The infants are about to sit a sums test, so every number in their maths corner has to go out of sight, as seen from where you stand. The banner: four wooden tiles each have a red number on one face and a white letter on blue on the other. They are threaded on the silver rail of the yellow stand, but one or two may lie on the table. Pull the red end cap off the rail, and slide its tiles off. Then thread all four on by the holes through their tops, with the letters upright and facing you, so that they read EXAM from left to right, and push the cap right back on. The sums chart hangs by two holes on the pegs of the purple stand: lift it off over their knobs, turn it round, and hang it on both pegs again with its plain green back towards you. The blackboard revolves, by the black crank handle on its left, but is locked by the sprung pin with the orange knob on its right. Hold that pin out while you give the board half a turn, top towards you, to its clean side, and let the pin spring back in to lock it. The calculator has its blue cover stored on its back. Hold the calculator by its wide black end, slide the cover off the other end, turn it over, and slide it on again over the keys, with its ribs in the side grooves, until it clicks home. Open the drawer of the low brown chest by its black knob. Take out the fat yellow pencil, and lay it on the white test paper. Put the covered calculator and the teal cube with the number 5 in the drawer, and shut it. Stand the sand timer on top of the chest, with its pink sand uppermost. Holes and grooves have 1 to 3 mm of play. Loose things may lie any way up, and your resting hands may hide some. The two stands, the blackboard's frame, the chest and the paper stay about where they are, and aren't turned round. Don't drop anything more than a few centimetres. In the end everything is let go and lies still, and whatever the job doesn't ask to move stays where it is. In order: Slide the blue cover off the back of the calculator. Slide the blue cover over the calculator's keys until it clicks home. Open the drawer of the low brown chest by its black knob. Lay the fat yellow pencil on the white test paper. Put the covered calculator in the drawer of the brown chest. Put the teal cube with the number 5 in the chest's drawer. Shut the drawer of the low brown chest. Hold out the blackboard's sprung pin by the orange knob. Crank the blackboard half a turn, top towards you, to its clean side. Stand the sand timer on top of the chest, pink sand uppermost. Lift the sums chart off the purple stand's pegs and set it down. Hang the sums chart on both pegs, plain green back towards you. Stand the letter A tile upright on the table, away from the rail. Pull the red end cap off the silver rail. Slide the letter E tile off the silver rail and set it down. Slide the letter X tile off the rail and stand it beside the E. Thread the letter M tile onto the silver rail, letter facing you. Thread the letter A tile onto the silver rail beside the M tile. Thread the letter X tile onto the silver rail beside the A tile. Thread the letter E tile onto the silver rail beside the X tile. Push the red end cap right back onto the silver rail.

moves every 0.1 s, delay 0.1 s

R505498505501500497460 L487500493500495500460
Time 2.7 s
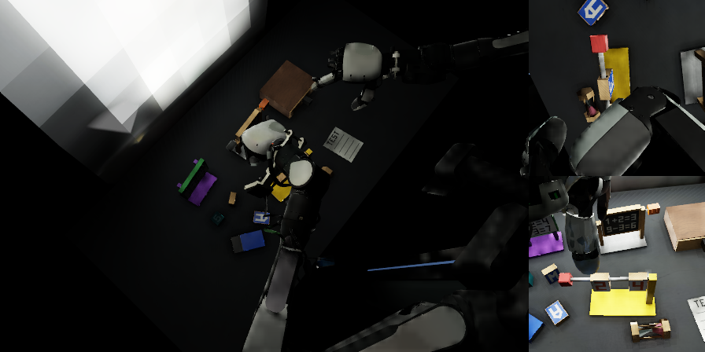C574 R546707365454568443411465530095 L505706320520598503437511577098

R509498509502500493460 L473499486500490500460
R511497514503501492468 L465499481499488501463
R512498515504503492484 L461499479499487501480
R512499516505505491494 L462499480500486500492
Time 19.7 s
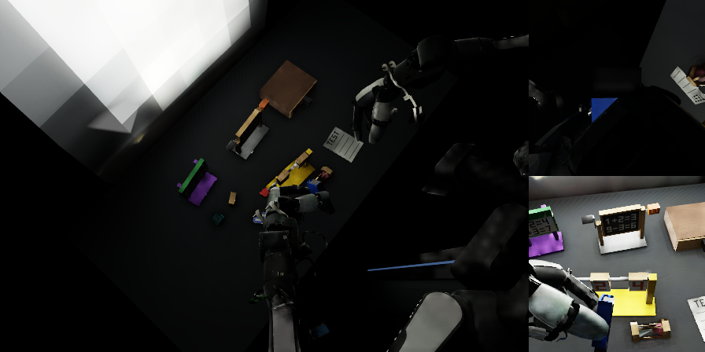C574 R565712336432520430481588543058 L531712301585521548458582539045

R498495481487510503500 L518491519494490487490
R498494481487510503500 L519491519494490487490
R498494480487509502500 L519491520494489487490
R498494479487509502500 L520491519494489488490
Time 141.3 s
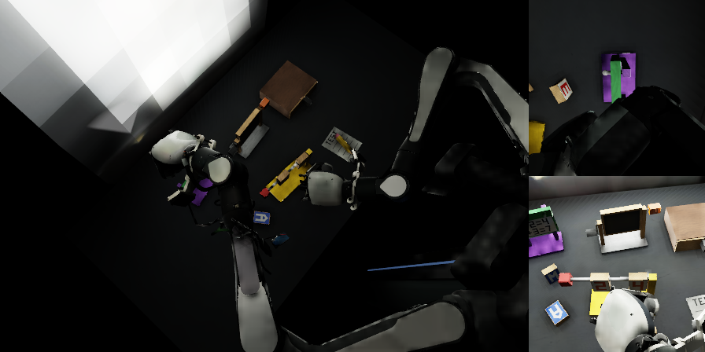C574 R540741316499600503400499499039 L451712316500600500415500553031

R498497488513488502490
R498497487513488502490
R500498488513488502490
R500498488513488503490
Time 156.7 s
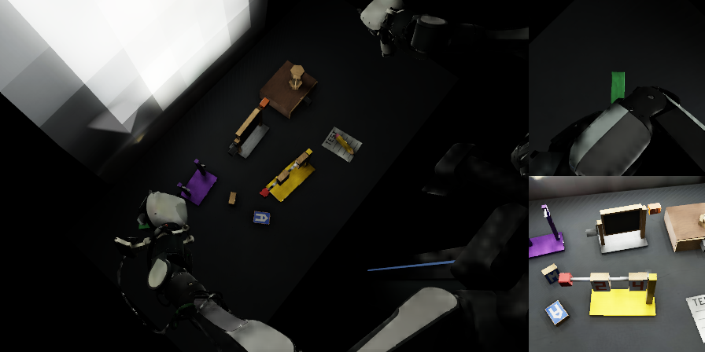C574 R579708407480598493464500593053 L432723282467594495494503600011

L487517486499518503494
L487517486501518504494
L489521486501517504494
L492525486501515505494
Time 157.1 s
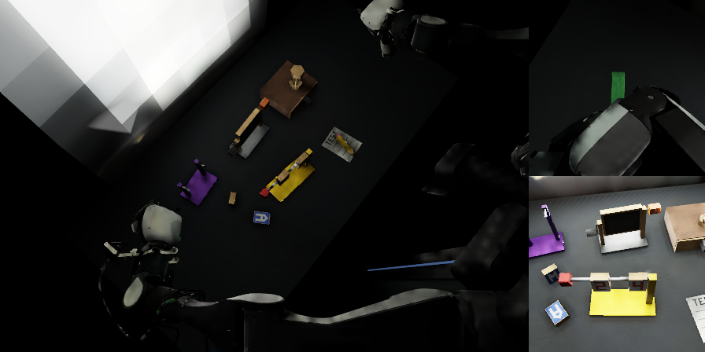C574 R579708407480598493464500593053 L427727278462592506519501598011

L496520490501509503494
L501520494
L501517498
L499513500
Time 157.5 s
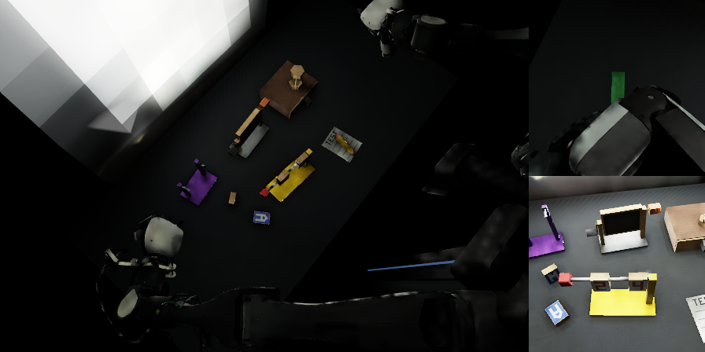C574 R579708407480598493464500593053 L426735274461591511530501595011

L498508501
L499507501
L499506501
L499507501
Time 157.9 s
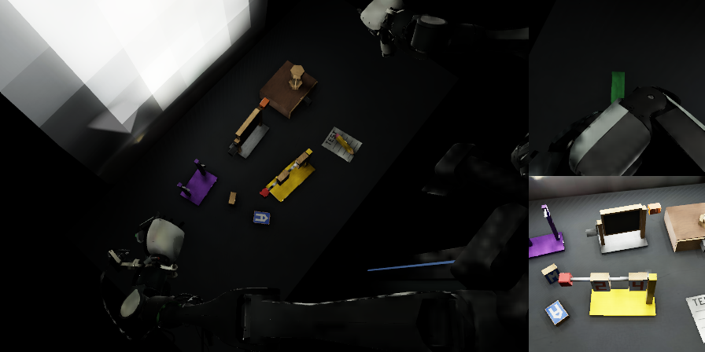C574 R579708407480598493464500593053 L425739274460591511530501595011

L499507501
L499508500
L499506501
L499503501
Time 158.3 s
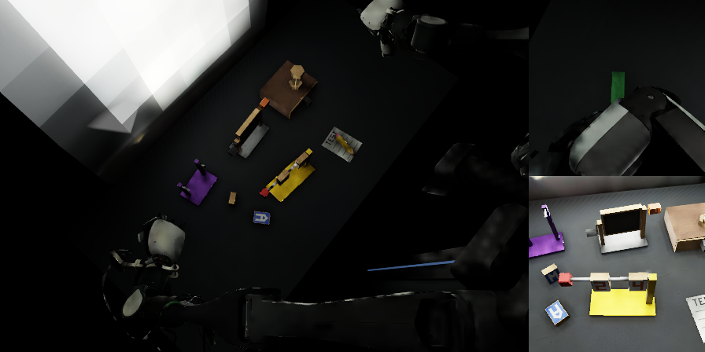C574 R579708407480598493464500593053 L425741274460591511530501595011

hold
hold
hold
L499501500500500500527
L500500500500500500527
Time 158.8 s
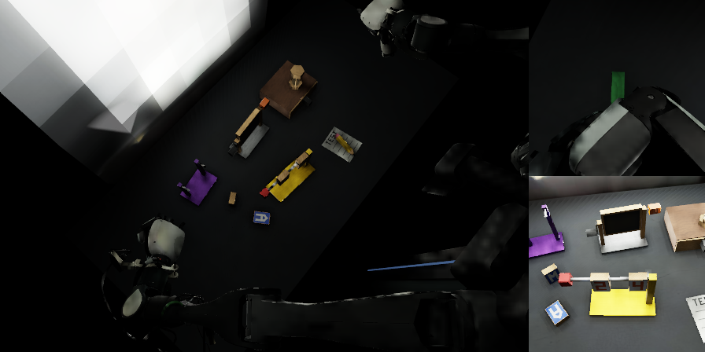C574 R579708407480598493464500593053 L425741275460591512530501595011

L500501500500500501519
L500500500500500500513
L500500500500500500509
L499499500500500501506
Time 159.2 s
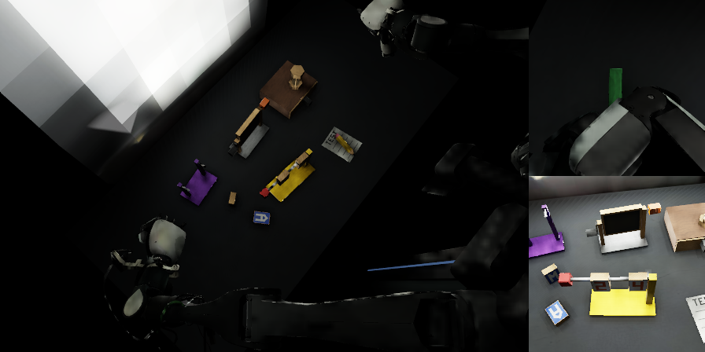C574 R579708407480598493464500593053 L425742275460591512530501595025

L500499500500500500505
L500499500500500500505
L499499500500500500505
L500500500500500500505
hold
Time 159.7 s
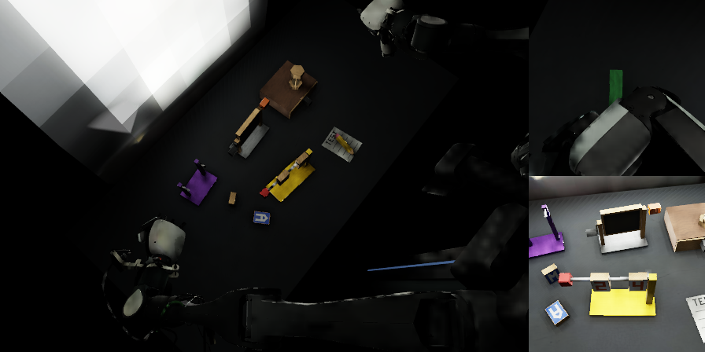C574 R579708407480598493464500593053 L425741275460591512530501595026

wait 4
L501485499
L502470499
L502461500500497499500
L499458499499493499500
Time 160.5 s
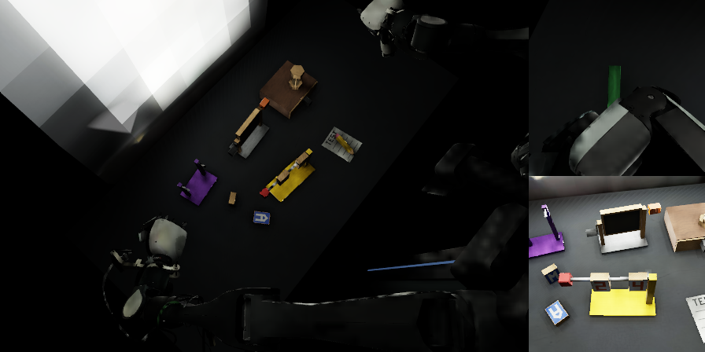C574 R579708407480598493464500593053 L427737275462592512530500596027

L497468500498487497500
L496479501498483495500
L495486501500481494500
L496491501500481494500
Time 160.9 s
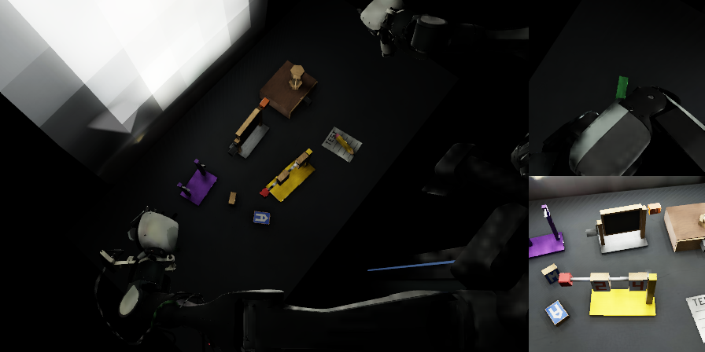C574 R579708407480598493464500593053 L426726274465594503512501599027

L497494500500481494500
L497494501501481495500
L496494500501481495500
L497494500501481494500
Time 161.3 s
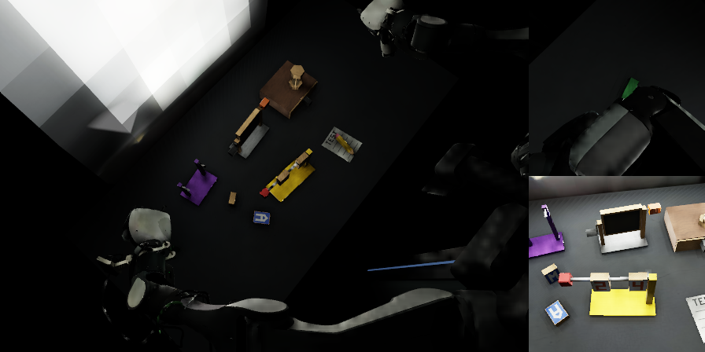C574 R579708407480598493464500593053 L425725274474596494485502599027

L497495499501480495500
L497494499502480496500
L498495498502481495500
L498495498502481495500
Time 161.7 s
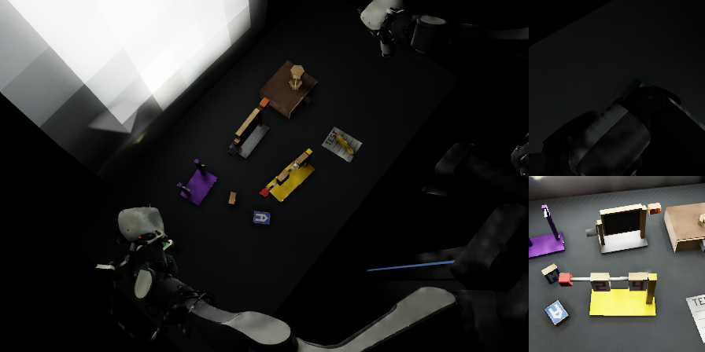C574 R579708407480598493464500593053 L424724273485598489459504591027

L498494497503481495500
L499494496503481495500
L498494494503480496500
L498494494503481497500
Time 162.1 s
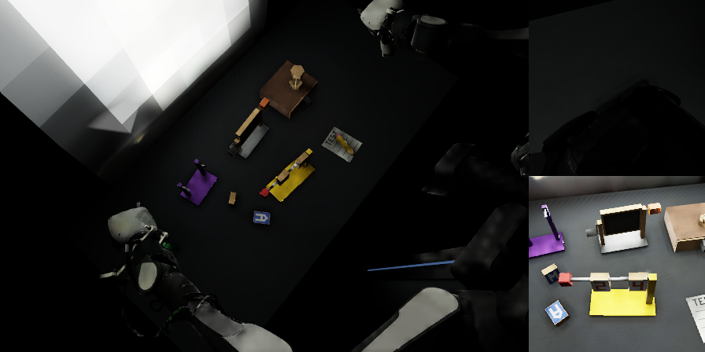C574 R579708407480598493464500593053 L424723272496599490436505577027

L500496494504481495500
L501497493504481495500
L501497492503480495500
L502497493504480494500
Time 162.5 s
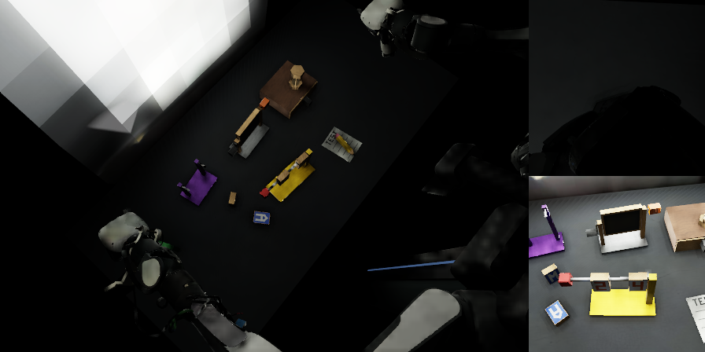C574 R579708407480598493464500593053 L424721269503600494418506557027

L503498494505480494500
L502499493505480495500
L501499491504481497500
L501499490503481499500
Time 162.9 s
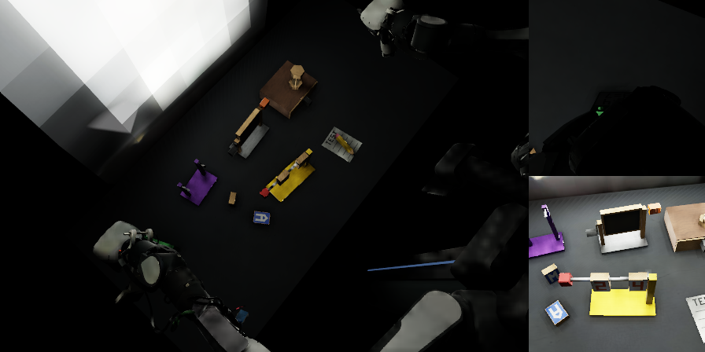C574 R579708407480598493464500593053 L425721266512599505405510529027

L502500490503481500500
L502500490503481501500
L502501490503482501500
L502501490503482502500
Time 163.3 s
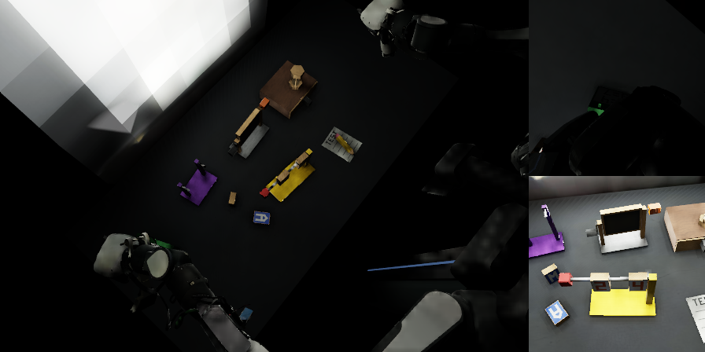C574 R579708407480598493464500593053 L425721263510599514401509506027

L503501490503481503500
L504501490503481503500
L504502490503482504500
L504502490503482504500
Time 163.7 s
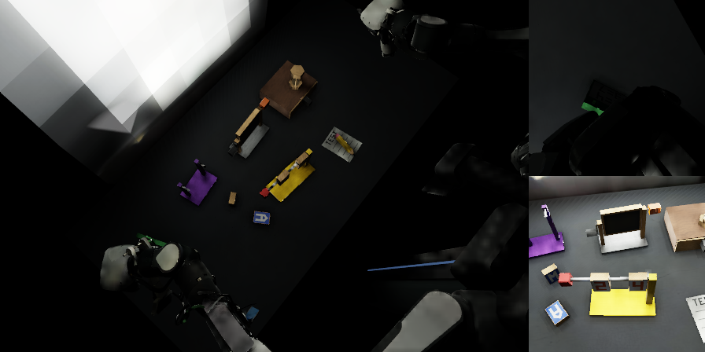C574 R579708407480598493464500593053 L426721260501597523403506479027

L504502490503482504500
L504502491504482505500
L505503492503484505500
L506504493502485504500
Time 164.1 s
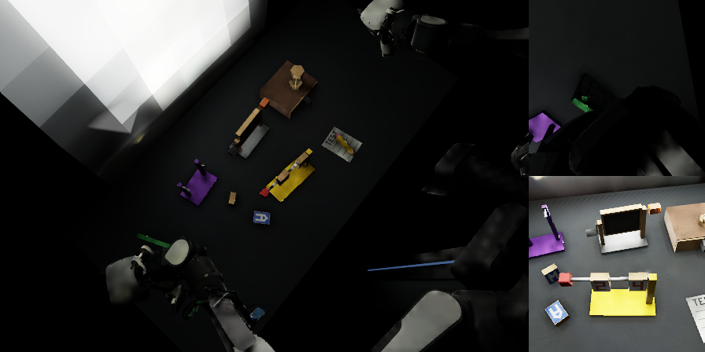C574 R579708407480598493464500593053 L427721256486595529413501451027

L505503495502489503500
L505503496503489503500
L505503495503487504500
L505503495502489503500
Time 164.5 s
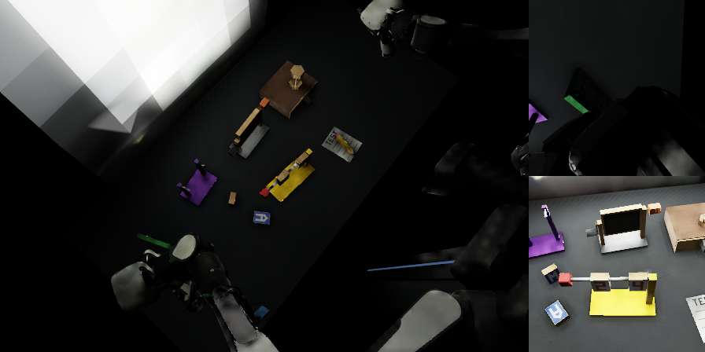C574 R579708407480598493464500593053 L428721254476592530421500438027

L504503498500495501500
L502502500
hold
hold
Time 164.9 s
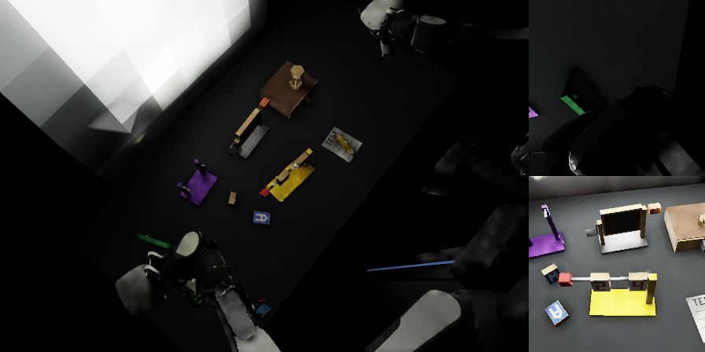C574 R579708407480598493464500593053 L429722253472592529426499433027

hold
L500505510500494500507
L499509520500487500507
L500513530501485500506
L502515534501485499505
L502515534501485499505
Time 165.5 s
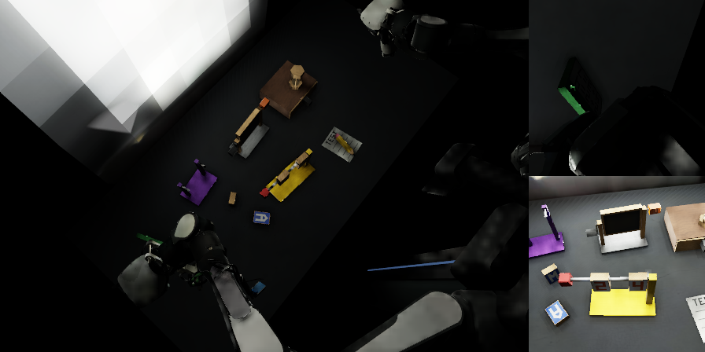C574 R579708407480598493464500593053 L428724258466591523439498421029

L501514533501484500505
L501513530501486500500
L502511527501489499500
L502510523501490499500
